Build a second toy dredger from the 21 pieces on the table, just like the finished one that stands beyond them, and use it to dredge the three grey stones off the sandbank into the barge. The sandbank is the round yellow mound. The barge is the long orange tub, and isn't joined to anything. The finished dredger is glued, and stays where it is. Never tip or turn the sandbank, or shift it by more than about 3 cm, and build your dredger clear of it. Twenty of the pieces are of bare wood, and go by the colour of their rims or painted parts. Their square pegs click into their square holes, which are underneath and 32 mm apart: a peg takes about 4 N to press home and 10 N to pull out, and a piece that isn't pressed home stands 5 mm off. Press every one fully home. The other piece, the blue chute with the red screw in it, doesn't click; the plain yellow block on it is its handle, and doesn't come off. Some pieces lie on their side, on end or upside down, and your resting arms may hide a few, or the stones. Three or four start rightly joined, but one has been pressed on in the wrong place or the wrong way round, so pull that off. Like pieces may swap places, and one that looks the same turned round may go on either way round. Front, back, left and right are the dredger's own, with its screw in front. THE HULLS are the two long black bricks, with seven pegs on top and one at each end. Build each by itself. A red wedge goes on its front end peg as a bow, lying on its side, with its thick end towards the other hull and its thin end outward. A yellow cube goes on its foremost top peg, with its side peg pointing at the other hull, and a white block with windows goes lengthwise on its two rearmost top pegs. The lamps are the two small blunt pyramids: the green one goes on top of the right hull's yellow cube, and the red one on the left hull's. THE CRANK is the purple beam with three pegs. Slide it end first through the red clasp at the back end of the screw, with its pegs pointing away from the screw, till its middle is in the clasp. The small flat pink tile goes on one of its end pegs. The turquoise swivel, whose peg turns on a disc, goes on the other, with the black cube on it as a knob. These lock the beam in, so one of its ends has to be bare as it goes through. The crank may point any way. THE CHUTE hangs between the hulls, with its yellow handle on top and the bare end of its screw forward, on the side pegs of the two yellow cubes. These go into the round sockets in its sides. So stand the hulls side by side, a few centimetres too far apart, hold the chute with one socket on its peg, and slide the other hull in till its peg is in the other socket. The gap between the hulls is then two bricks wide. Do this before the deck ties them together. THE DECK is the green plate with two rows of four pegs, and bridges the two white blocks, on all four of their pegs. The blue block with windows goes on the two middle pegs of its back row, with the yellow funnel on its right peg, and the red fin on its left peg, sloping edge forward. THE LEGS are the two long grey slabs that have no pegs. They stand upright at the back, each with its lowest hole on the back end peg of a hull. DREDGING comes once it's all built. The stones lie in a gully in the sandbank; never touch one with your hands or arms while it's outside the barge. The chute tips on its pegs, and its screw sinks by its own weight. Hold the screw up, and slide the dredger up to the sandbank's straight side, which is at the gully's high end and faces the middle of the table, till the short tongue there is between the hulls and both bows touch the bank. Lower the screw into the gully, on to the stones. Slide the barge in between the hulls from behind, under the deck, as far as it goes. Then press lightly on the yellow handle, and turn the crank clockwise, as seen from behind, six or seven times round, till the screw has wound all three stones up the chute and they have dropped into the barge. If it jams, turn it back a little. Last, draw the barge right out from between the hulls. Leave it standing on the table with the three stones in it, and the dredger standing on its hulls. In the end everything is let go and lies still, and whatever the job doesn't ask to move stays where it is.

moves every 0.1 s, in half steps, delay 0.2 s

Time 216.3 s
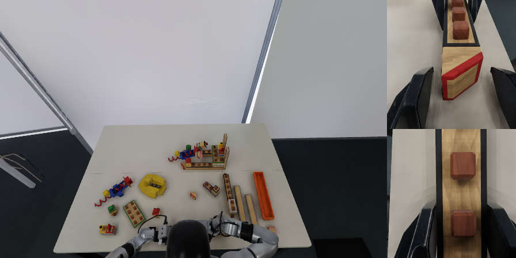C547 R507750311450586496490499600031e568701293 L488749308597525506506501400052e423710275

R506506497 L434452530510522541500
R506506497 L444442549510526555500
R506506497 L437446570506520568500
R506506497 L426458581502510572500
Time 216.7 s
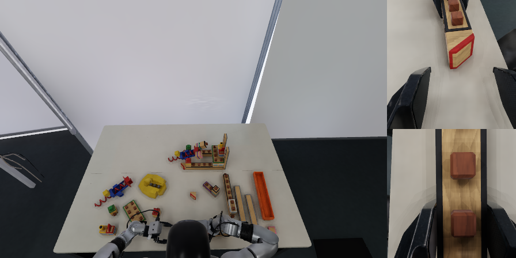C547 R507750311450586496490499600031e568701293 L476743311591542497494506400055e419700277

R506506497 L412470584502502575500
R506506497 L402472583503496576500
R506506497 L411482567505494569500
R506506497 L423490553505496564500
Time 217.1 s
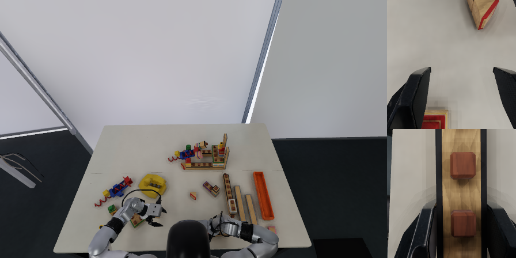C547 R507750311450586496490499600031e568701293 L464735324564576491481505402055e419689285

R506506497 L445508536503496551500
R506506497 L463518529506496542500
R493494499497508497490 L479514519504496524500
R480484497497514497490 L489500514506496511500
